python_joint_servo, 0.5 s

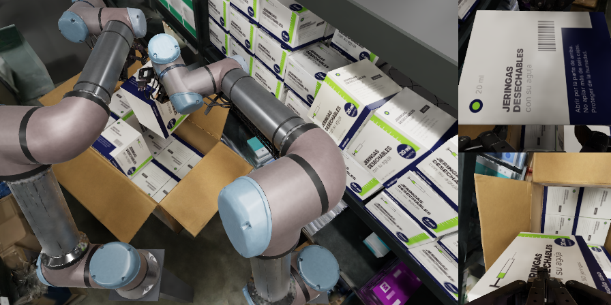R joints 120 -73 86 -125 -93 -28, 551 175 281, 37 15 -92, -80 56 -23, 1. L joints 88 -64 65 -83 -108 -54, 642 310 274, -14 -30 -94, -82 57 -6, 88. Camera -114 -37 990, 52 1 -85, 1 -100 0
right.servo_j([2.086, -1.272, 1.496, -2.187, -1.621, -0.483])
right.gripper.move(0.001)
left.servo_j([1.540, -1.112, 1.135, -1.444, -1.885, -0.949])
left.gripper.move(0.088)

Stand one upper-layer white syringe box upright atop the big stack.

right.servo_j([2.081, -1.333, 1.483, -2.149, -1.634, -0.539])
right.gripper.move(0.000)
left.servo_j([1.523, -1.185, 1.155, -1.437, -1.921, -1.003])
